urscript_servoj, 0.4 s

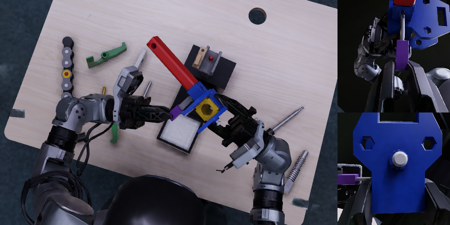R joints -32 -15 10 25 20 -60 58, 271 -17 327, 22 89 41, 69 -44 57, 40. L joints -24 32 1 9 -71 62 -68, 235 52 287, 15 -91 39, -47 29 84, 11. Camera 112 11 1082, 16 5 -99, 32 -95 0
servoj([-0.5572, -0.2577, 0.1785, 0.4280, 0.3506, -1.0452, 1.0165]) # right
rq_move(130) # right
servoj([-0.4226, 0.5631, 0.0128, 0.1523, -1.2458, 1.0857, -1.1953]) # left
rq_move(219) # left

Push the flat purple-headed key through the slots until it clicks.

servoj([-0.5572, -0.2577, 0.1785, 0.4280, 0.3506, -1.0452, 1.0151]) # right
rq_move(255) # right
servoj([-0.4527, 0.5536, 0.0140, 0.1646, -1.2624, 1.1024, -1.1614]) # left
rq_move(255) # left
